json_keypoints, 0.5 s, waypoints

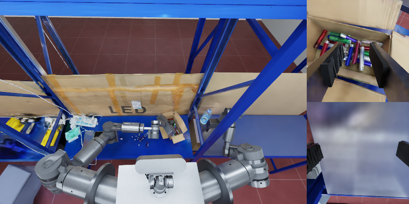R 408 -523 75, -2 1 -100, 2 -100 -1, 96. L 433 -167 125, 27 -52 -81, -88 -47 0, 32. Camera -128 36 1299, 57 -4 -82, -4 -100 1
{"right": {"points": [410.3, -524.8, 194.7, 406.7, -465.3, 75.5, 409.4, -581.3, 74.0]}, "left": {"points": [400.1, -104.7, 222.1, 409.8, -179.3, 125.0, 456.0, -154.9, 125.0]}}

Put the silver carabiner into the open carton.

{"left": {"points": [417.9, 17.1, 194.4, 410.4, -19.2, 77.3, 446.3, 18.9, 74.9]}}
